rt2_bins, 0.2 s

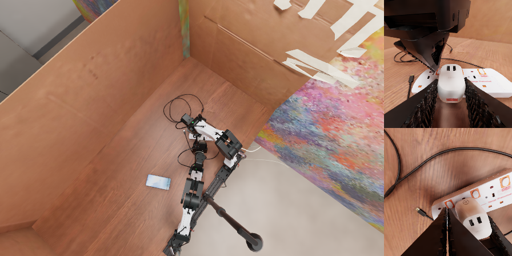R 320 -302 54, 5 -12 -99, -99 -16 -3, 0. L 264 -283 46, 55 -81 -23, -83 -56 -2, 44. Camera 137 -11 1314, 17 -23 -96, -79 -61 1

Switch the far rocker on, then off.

0 126 128 124 128 131 128 255 128 128 128 129 127 128 189
